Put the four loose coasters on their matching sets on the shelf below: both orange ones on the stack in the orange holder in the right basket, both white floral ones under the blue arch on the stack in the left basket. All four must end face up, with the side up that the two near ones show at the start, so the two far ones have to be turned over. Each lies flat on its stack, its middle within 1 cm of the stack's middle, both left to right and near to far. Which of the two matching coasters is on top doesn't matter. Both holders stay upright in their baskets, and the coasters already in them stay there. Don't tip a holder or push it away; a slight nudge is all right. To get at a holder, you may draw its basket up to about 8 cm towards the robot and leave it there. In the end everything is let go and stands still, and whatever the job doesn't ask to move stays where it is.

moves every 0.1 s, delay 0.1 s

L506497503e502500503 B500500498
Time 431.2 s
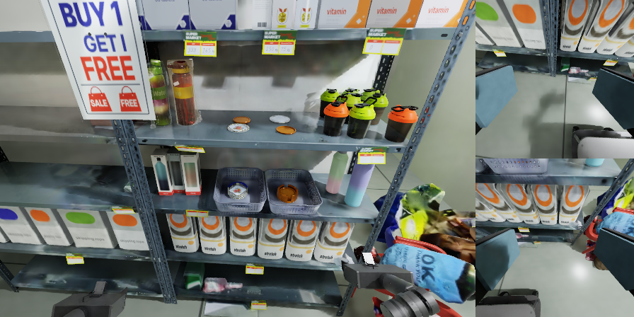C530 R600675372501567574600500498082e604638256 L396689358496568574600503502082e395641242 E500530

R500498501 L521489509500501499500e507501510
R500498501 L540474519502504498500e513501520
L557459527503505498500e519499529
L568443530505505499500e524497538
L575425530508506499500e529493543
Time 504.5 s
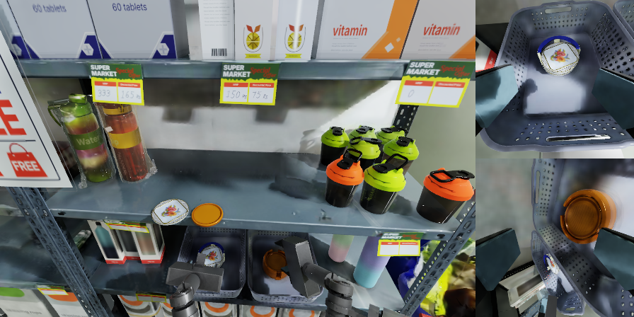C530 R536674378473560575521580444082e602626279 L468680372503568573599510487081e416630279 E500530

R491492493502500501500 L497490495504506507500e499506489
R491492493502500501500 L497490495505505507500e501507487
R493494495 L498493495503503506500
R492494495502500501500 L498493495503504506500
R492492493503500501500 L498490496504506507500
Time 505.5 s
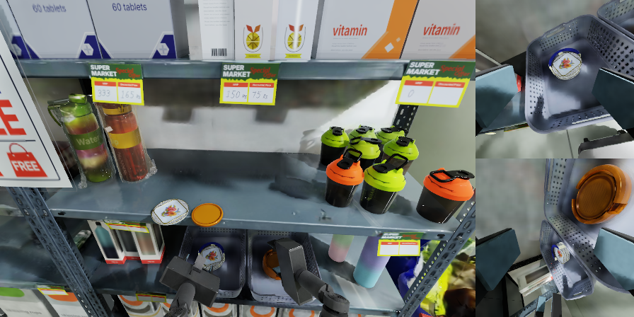C530 R528666371471553580518585451082e599629274 L465670367500557582588539473081e413635271 E500530

R493494494 L498492496503504506500e501505487
R493493495502500501500 L498492496503504506500e504506484
R491492494503500501500 L498492494504505507500
R491492492502500501500 L497490495504505508500
R492493494502500501500 L497492496503504506500
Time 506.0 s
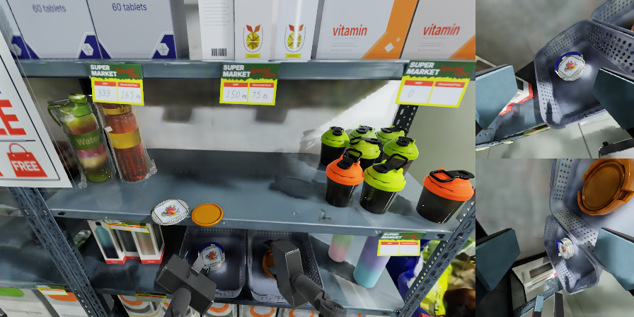C530 R523662368471549582517587454082e597631272 L464664365501550586579552469081e411637267 E500530

R493493495 L498492496504505506500e500505485
R492492493502500501500 L497491496504505507500e501506482
R491491493503500501500e493505491 L497492494503504507500
R493494494 L498492496503504506500
R493494494502500501500 L497492496503503506500
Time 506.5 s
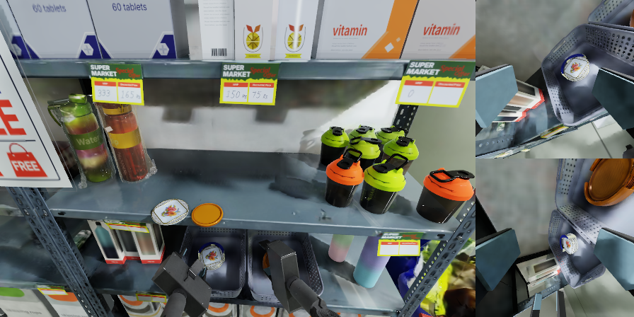C530 R519657365470545584515589458082e594632269 L462659363503544590569564466081e409639262 E500530

R492491494 L498490495503504507500e503504486
R492491493502500501500 L498490495503504507500e505504483
R491491493503500501500 L497491494503502506500
R493494494 L498492496502502505500
R492492494501500501500 L498491496502502505500
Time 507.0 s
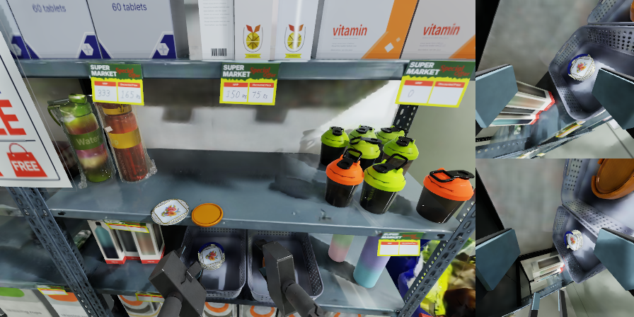C530 R515653362470541586514591461082e591633267 L461654360503539592558574467081e408641258 E500530

R492490494502500501500 L498490496502502506500e505502488
R491490493502500501500 L498490495502502506500e507502485
R492491493502500501500 L497491494502502505500
R492491493502500501500 L498490495502502506500
R493493494502500501500 L498491496502501505500
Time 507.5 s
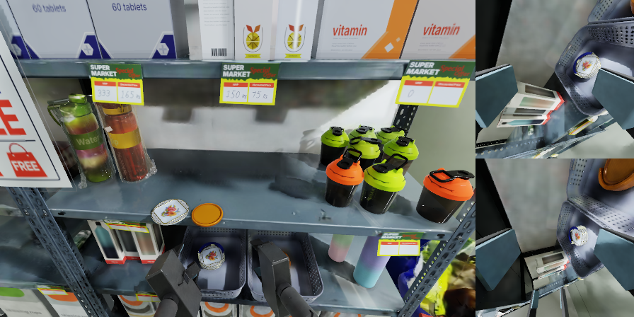C530 R511648359470537588512593465082e588634266 L460649358503535594548582468081e409642254 E500530

R493492494 L498491496502501505500e506501490
R492491494502500501500 L498490496502502506500e507501488
R491490493 L498490495501502506500
R492491493502500501500 L498490495502502506500
R492490493 L498489495503502506500
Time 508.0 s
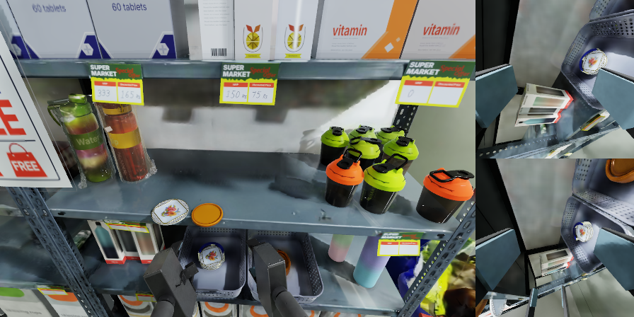C530 R507643355469534589511594468082e585634264 L459643355502532595537588470081e410642251 E500530

R494493495501499500500 L498492496502501505500e505501490
R493491495502499501500e499498504 L498492497501501505500e507501489
R493490494502500501500 L498491496501501505500
R492490493502500500500 L498489496502502505500
R492490493502500501500 L498489495502502506500
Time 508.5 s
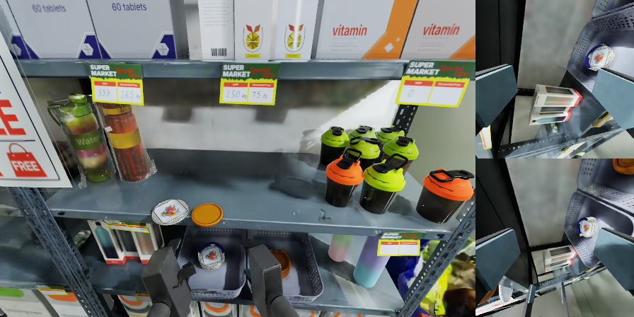C530 R503639352469531590510595471082e583634264 L457638353502528596527592473081e410642248 E500530

R491490494502500501500 L498489496502502506500e504500491
R494493495 L499492497502502505500e506500489
R494492495502500501500e498497506 L498493497502501505500
R493490495e498496507 L498490497502501506500
R492488496503500500500 L498489497502502506500
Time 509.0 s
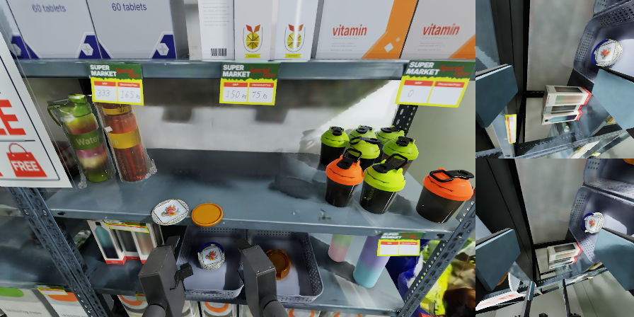C530 R499634349469527591508596474082e580634264 L456633351502524597515596476081e411643245 E500530

R492489496503500501500 L498488497502502506500
R492489495 L498488497502502506500e505500491
R494492496501500500500 L498491498502501504500e506500489
R494490497502500500500e497496508 L497493498501500502500
R493489497e497495510 L499490498
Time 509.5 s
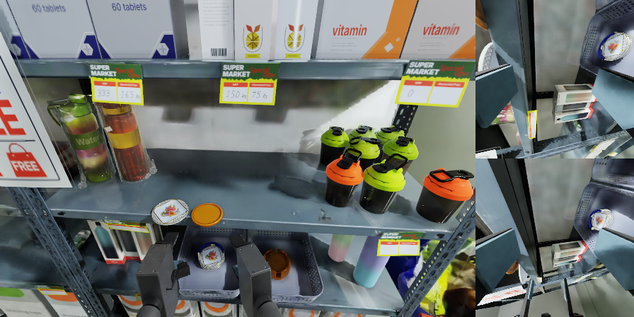C530 R496629347469523592507597478082e577633265 L455627350502520598505598480081e411643243 E500530

R493487498501499501500 L499488498501501502500
R493487498 L498488499
R493488498501500500500 L498488499501500502500e508499495
R492487497 L498488498e509499494
R493488497501500501500 L498489498500500501500
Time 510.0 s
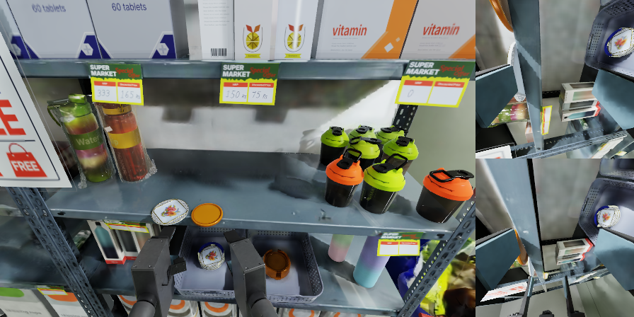C530 R492622346468521592507598480082e573631269 L454621349502519598501598481081e413643243 E500530

R493488498e495492511 L499488499501501502500
R496492498501500500500e498492513 L499493499
R496490500 L499493500
R494489501 L498489500
R493487500 L498488500
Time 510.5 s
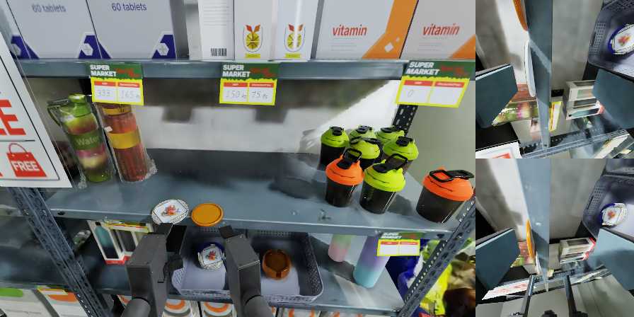C530 R489617345468520593506598481082e570628272 L453616348502518598498598482081e415642243 E500530

R494487500 L499488500e509498501
R494487500e494489513 L499488500
R494487500e494488516 L498488500
R493485501 L498488500
R494486501501500500500 L499488500
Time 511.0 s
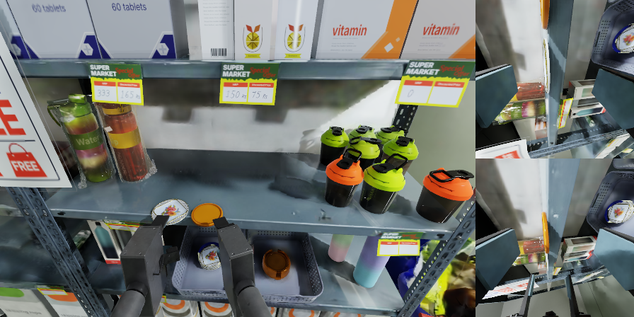C530 R486610345468520593506598481082e566623277 L452610348502518598498598482081e419641245 E500530

R496491500 L500492500
R496492500 L499492501501499500500
R495489501e495487514 L498490501
R494487501e495485517 L499489501e501498512
R494485501 L499488501e500498514
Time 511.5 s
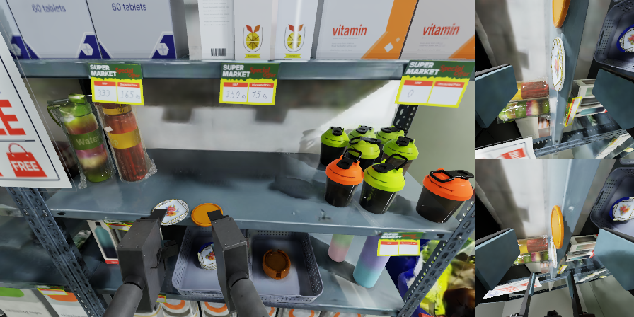C530 R483605345468520593506598481082e563619281 L451605348501518598499598482081e422640248 E500530

R494486501501500501500 L499486501
R494488501 L499488501
R497494500e497490509 L499494501
R499497500e501493508 L500498500
hold
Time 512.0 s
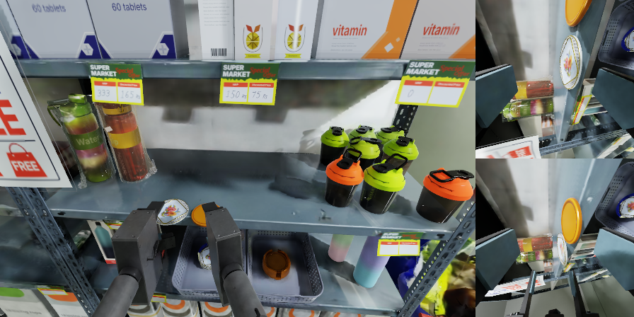C530 R481599346468519593505598482082e560615284 L451600349501517598499598483081e423639252 E500530

hold
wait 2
R498504504500500500494 L500503505501500500494
R497507509500500500494 L500507510501500500494
R498508510500500500489 L499508511500500500489
R498507509500500500489e503492510 L499507510500500500489
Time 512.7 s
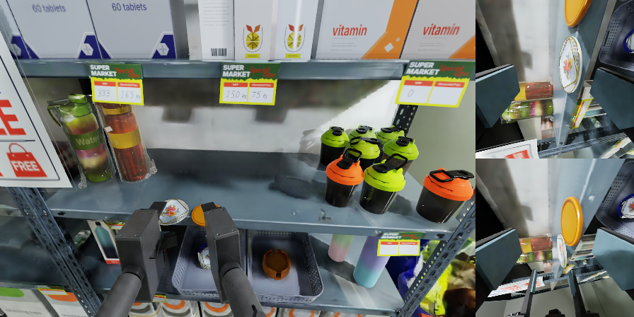C530 R480601348468518593505598482075e561614285 L451602351502517599499599483074e422639253 E500530

R498507508500500499489e503490511 L499507509500500500489e490500510
R498504508501500499489 L499506508500500500489e490500510
R498504507500500500489 L500504508500500500489
R498504506500501500492 L500504507500500500493
R498504505 L500503505
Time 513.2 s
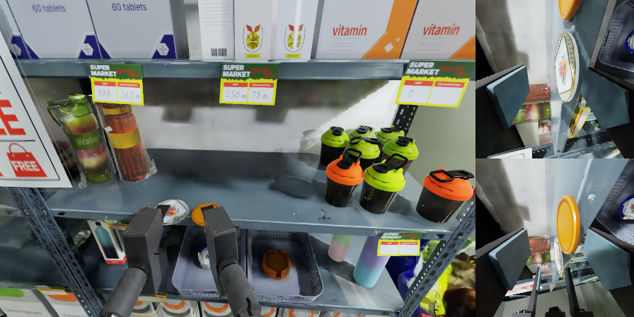C530 R479604352468519593506598482057e562611288 L451605356502517599499599483055e418640256 E500530

R499503505500500500495e503491510 L500502505500499500495
R499501505500500500495e503489511 L499502506
R498499505 L499501506e494499508
R498499503 L500500504e494499508
R499500503 L500499504
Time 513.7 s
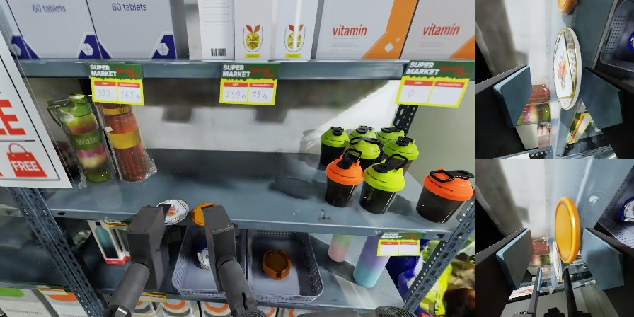C530 R478606355469519593506598482051e562609291 L451606359501517599499599483050e416639259 E500530

R499500504 L500500504
R499500504e501494506 L500500504
R499499502e502494506 L500500502
R500498501500499500494 L500499500500500500494
R500500500500500500494 L500499500500500500494
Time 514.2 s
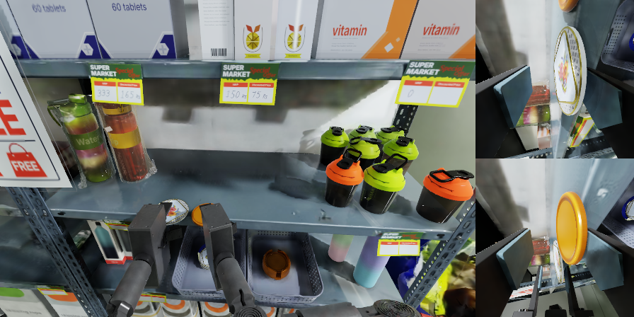C530 R477605356468519593506598482049e562607293 L451606360501517599499599483048e416639260 E500530

R500500500500500500489 L500500500500500500489
R500500500500500500489 L500500500500500500489
R500500500500500500489 L500500500500500500489
R500500500500500500489 L500500500500500500489
R500500500500500500489 L500500500500500500489
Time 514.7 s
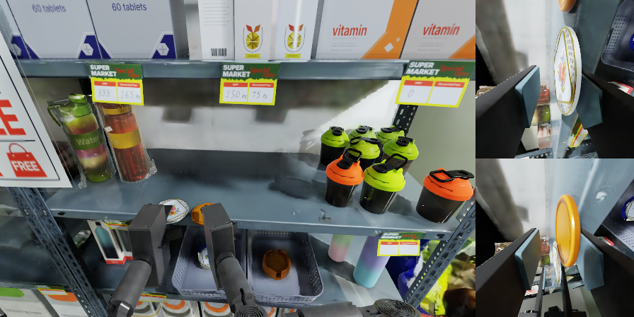C530 R478605356468519593506598482032e562607293 L451606360501517599499599483030e416639260 E500530

R500500500500500500489 L500500500500500500489
R500500500500500500489 L500500500500500500489
R500500500500500500489 L500500500500500500489
R500500500500500500490 L500500500500500500491
R500500500500500500492 L500500500500500500494
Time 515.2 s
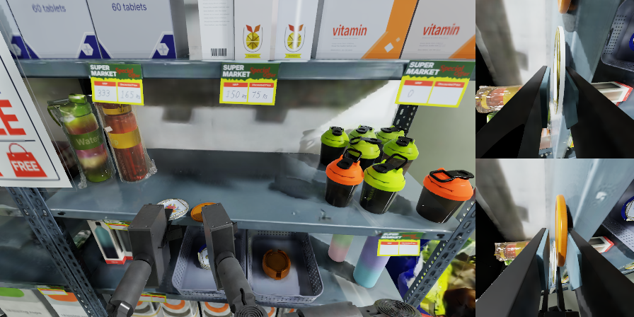C530 R478605356468519593506598482012e562607293 L451606360501517599499599483009e416639260 E500530

R500500500500500500495 L500500500500500500495
R500499500500500500495 L500499500500500500495
R500500500500500500495 L500499500500500500495
R500500500500500500495 L500500500500500500495
R501494499500500500504 L500494499500500500504
R501488498 L500488498
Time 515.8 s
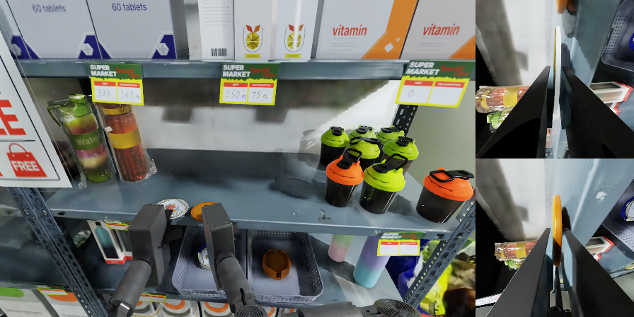C530 R478605356468519593506598482006e562606293 L451606360501517599499599483005e416639260 E500530

R500490498 L500490498
R500495499 L500495499e498499506
Le496499505
hold
hold
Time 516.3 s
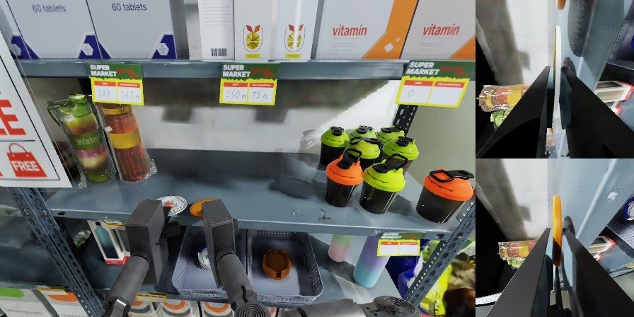C530 R478602356468519593506598482006e562606293 L451603360501517599499599483005e417638262 E500530

hold
R500501494501500502500 L500500495501500500500
R501501488502500504500 L500501490502500500500
R502502487502500504500 L500502488502500500500
R502503487502500503500 L500502488502501500500
R502503486502500503500 L500502488502501500500
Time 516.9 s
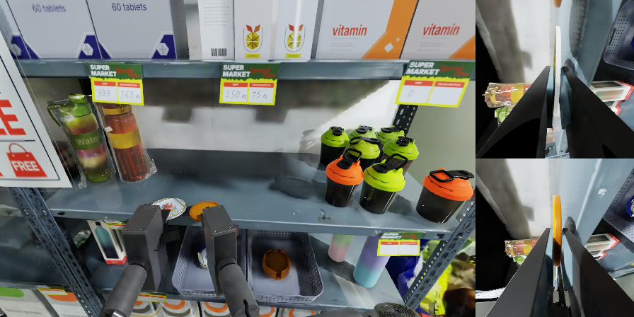C530 R478602351467514593501599486006e562608292 L451603356501514599499599486005e415639259 E500530

R502502486502500504500 L500503488502500500500
R502502487502501504500 L500502488503500500500e501504479
R501503487502501504500e500503498 L500502488e502504477
R500502491e501499501 L499504492500499500500
R502503493500500504500 L500502492502500500500
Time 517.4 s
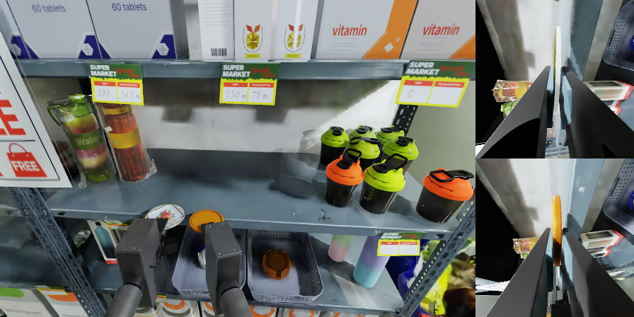C530 R479603344468508594494599489006e563612289 L451604350502509600499600491005e414642250 E500530

R505506492500500507500 L500502489503500500500
R505509490500500507500 L500503488502500500500e500502477
R505509490499500507500 L500503488502500500500e502502474
R505508491499500507500 L499505489502500500500
R506510495498501508500 L500506490
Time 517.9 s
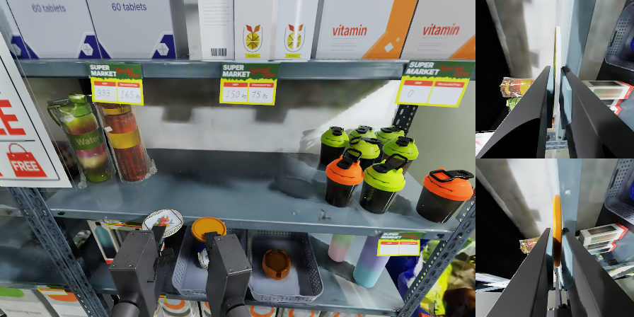C530 R481606339467504594482598490006e565616286 L451604344502504600500600496005e413643241 E500530

R506513498496501510500 L501508491501500500500e499500479
R506513499496500510500 L502509492502500500500e501499477
R506510499497500507500 L501508494
R506510499497500507500 L500509496
R506512500496500509500 L501511498
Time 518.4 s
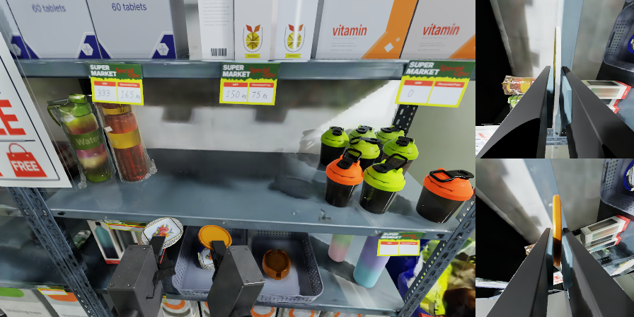C530 R485612338468503595466593485006e569620283 L452608340502502600500600498005e411643233 E500530

R507513500496501509500 L502512498e502498486
R506510500497501508500 L502510498e505498485
R506510501497500508500 L502511499
R508512501496500509500 L502512500
R508513501496500510500 L502512500
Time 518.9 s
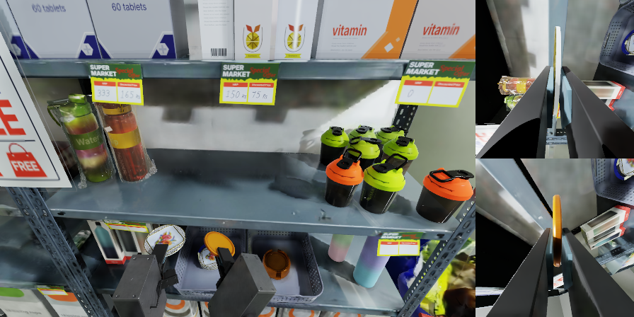C530 R488618338467504594450584479006e573624280 L453614339502502600500600498005e410643228 E500530

R506510501497500508500 L501509500
R507509502496501507500 L501509501e504499494
R508510503495501509500 L502511502499500500500e504498494
R509511504495501510500 L502513502
R507508502496501507500 L502508501
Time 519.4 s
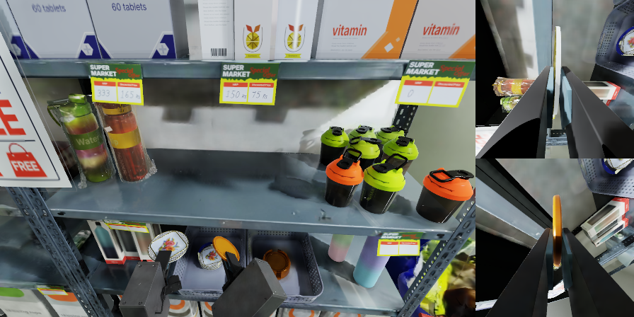C530 R492623339467505594436572474006e577626278 L454620339502503600500600498005e409643227 E500530

R507508503495502507500 L502507502
R508509504493502509500 L502510503498500500500
R509510504493502509500 L502511504
R509509505493503510500 L503511505497500500500
R509509506493503510500 L503510505496500500500
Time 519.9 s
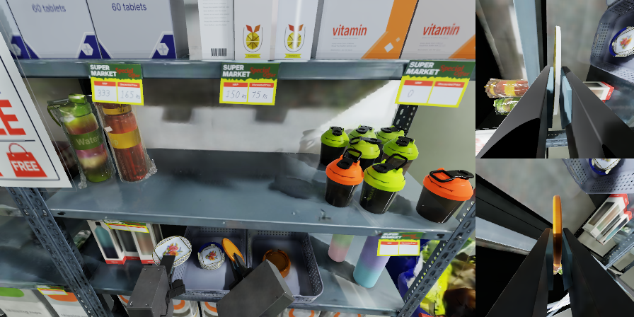C530 R496628341470510595424558470006e581628275 L455626340502505600499600495005e410643227 E500530

R509509506493502510500 L503509505496499500500
R506505504496501506500 L502505503
R506505504496502505500 L502505504498500500500
R508507506493502508500 L502508506496500500500
R509508507493502510500 L503509507496500500500
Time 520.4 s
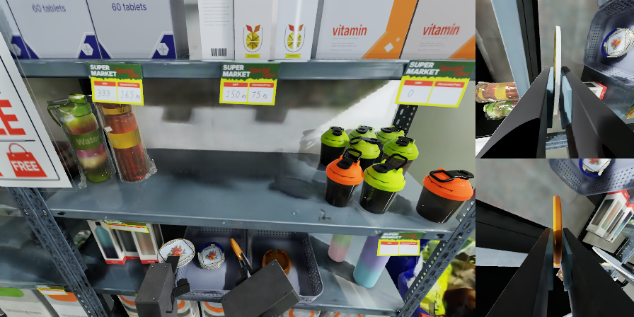C530 R500632344471516594415542467006e583630274 L456630343502512599499599488005e413642229 E500530

R507505504496502506500 L502505504
R507505504495501505500 L502505505498500500500
R508507506494502509500 L503508507496500500500e500501513
R510508507493503510500 L503508507496500500500e499501515
R505505504496501505500 L502503505
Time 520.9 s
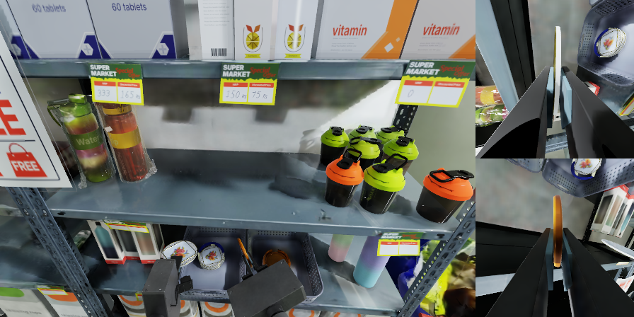C530 R504635347472522593409524467006e587631272 L457635346501518598499598482005e415642232 E500530

R505504504496501505500 L502504505498500500500
R508507506493502509500 L503508507496500500500
R510508507493503510500 L503508508496500500500
R506505504496502506500 L502504505e497501512
R506505504496501505500 L502504505498500500500e495501514
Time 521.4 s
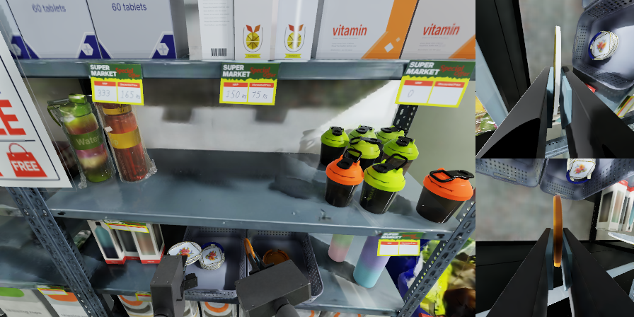C530 R508639350471527592405508468006e590631271 L459638349501524597499597476005e417642236 E500530

R508507506494502508500 L503507507496500500500
R510508507493503510500 L503508508496500500500
R506505504495502506500 L502504505
R506505504496501505500 L502504505498500500500e497500512
R507507506494502509500 L503507507496500500500e497499516
